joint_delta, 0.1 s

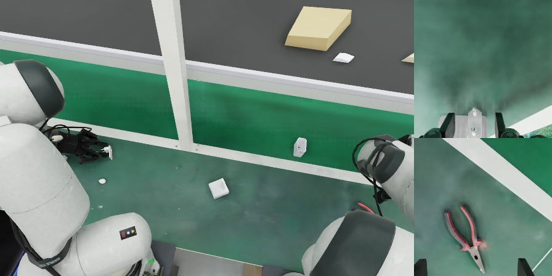R joints -61 -22 35 -159 4 146 -68, 330 -481 174, 0 -19 -98, 59 -79 15, 89. L joints 32 29 20 -130 -56 116 -18, 354 490 19, 28 -65 -71, 92 40 0, 44. Camera 5 15 950, 46 9 -89, 20 -98 0

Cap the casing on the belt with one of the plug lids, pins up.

R500500500500500500500499 L499500500500500500500496
